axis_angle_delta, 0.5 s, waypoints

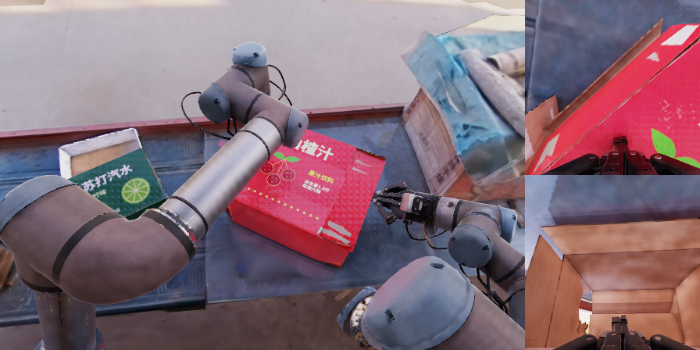R 431 -299 159, 52 71 -48, -80 59 0, 2. L 564 -19 184, -26 -8 -96, 27 -96 0, 1. Camera 60 25 995, 48 -4 -87, -8 -100 0

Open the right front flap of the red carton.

right position: -0.4 -0.3 0.1; rotation: -0.80 0.60 -0.01 1.6; gripper: 1.7
left position: 0.0 0.4 0.5; gripper: 1.6
